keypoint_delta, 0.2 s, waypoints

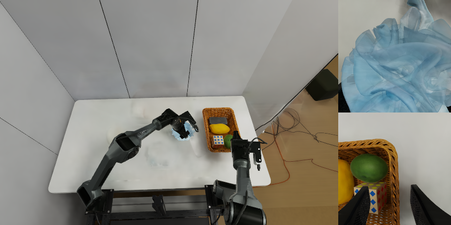R 335 855 333, 30 90 32, 2 32 -95, 44. L 67 945 488, 28 95 17, 53 0 -85, 88. Camera 1020, 0 84 54, 100 1 0

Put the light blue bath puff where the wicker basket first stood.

R500500500500499504501501495 L420454552483500556502499472
